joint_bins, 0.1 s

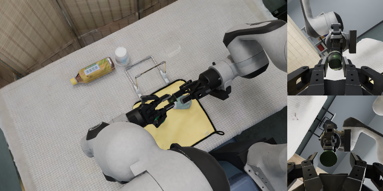R joints 19 16 -22 -148 85 81 28, 358 -15 215, -8 100 1, -55 -6 83, 58. L joints -39 18 44 -152 -93 78 155, 365 31 207, 6 -100 1, -82 -5 -57, 27. Camera 233 195 1018, 23 -12 -97, -44 -90 0

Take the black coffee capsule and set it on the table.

128 128 128 128 128 128 128 173 128 128 128 128 128 127 128 0
